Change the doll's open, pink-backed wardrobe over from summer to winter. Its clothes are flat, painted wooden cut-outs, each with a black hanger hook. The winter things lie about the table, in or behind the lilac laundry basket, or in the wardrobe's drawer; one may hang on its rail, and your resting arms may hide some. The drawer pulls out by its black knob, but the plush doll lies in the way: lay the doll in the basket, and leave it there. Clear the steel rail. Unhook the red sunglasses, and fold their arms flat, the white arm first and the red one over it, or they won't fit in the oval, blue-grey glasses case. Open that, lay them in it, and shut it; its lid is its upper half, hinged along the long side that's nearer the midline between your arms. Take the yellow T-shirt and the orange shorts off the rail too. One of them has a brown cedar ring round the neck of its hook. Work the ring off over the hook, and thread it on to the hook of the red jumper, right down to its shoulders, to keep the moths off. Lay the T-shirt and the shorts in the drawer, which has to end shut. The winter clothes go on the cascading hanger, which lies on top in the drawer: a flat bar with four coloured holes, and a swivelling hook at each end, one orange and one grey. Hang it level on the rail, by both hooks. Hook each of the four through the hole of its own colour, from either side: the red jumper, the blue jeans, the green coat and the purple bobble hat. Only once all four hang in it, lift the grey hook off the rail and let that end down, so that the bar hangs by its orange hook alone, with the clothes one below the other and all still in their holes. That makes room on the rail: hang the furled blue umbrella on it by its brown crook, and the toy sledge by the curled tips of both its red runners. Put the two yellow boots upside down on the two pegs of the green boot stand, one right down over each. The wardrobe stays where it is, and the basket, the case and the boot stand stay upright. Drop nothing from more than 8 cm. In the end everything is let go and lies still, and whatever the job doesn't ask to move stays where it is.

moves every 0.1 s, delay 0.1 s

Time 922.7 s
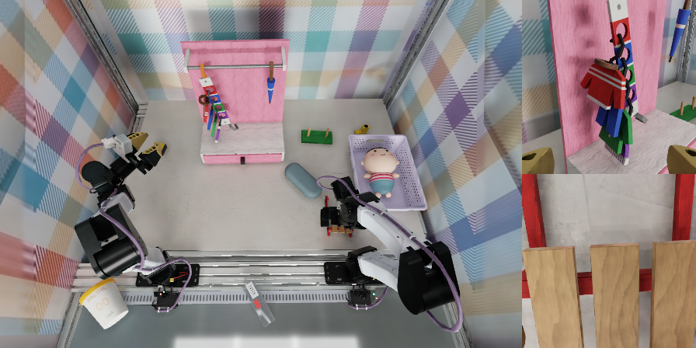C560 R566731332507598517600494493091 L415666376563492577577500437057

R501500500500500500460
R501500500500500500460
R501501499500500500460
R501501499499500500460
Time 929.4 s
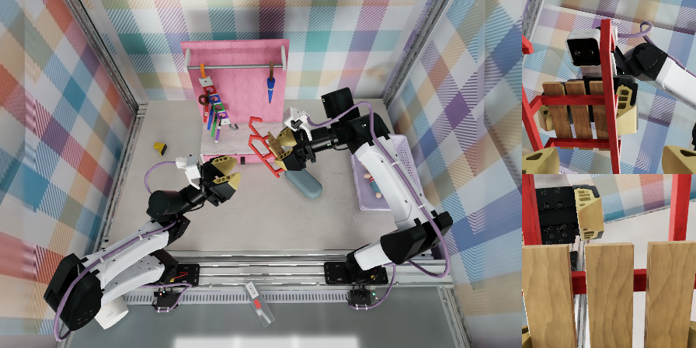C560 R504644347408538493504526596065 L484641336584455532519470407052

R494492493503494505490 L500489498505500498500
R494492493502495505490 L500489498505500498500
R494492493502495505490 L500489498505500498500
R494492493502495505490 L500489498505500498500
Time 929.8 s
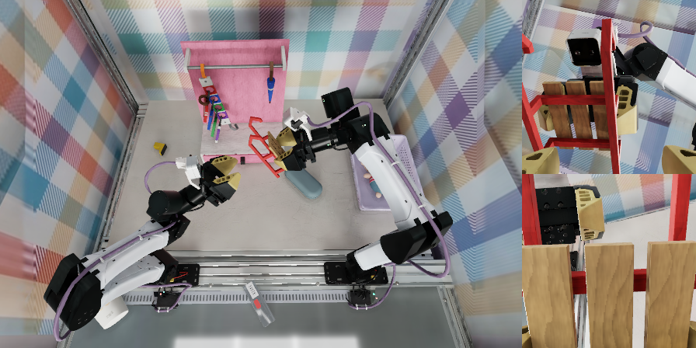C560 R504644347408538493504526597065 L484641336583455532519470407052

R494492493502495505490 L500491498505501498500
R494492493502495505490 L500495498503501499500
R494492493502495505490 L501498498
R494493494502495504490 L501499497
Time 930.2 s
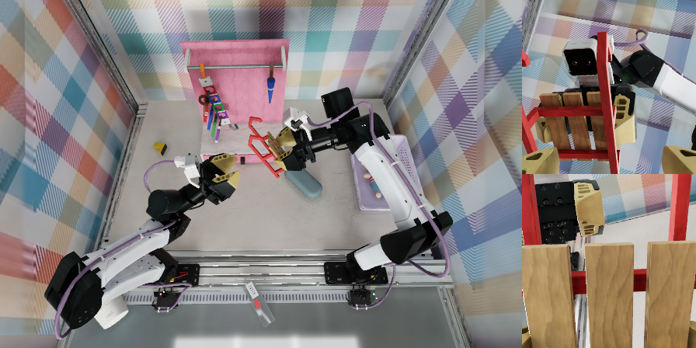C560 R504643347407537492502526597065 L484639336583453531519472406052

R496495496502497503490 L501499498
R498497498 L500499498
R499498500 L500499498
L500499498
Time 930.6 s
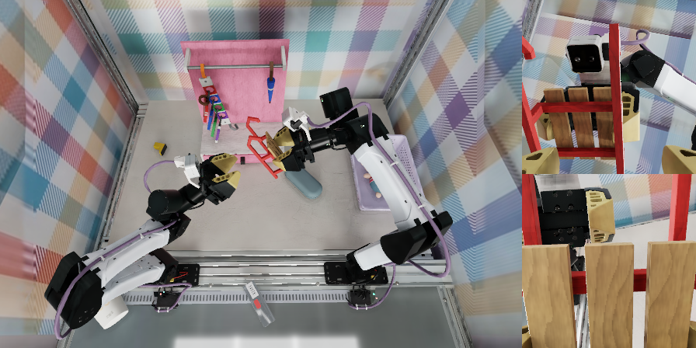C560 R503642346407535490499525597065 L484639336583453531519472406052

L501499498
L501499497
L501499497
L501499498
L500499498
L500499498
L512492502501503500500
L524484505501506500500
